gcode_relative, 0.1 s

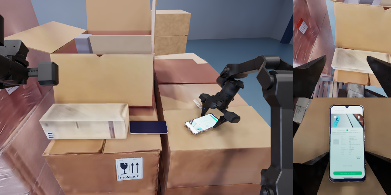R 381 -321 24, -9 40 -91, 94 33 5, 70. L 351 312 281, 76 0 -65, 0 -100 0, 86. Camera -125 28 514, 83 -10 -56, -13 -99 0

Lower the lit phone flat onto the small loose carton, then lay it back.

T1 G91 G1 X-1.8 Y6.9 Z18.3 A0.2 B0.2 C-2.5 S29.0
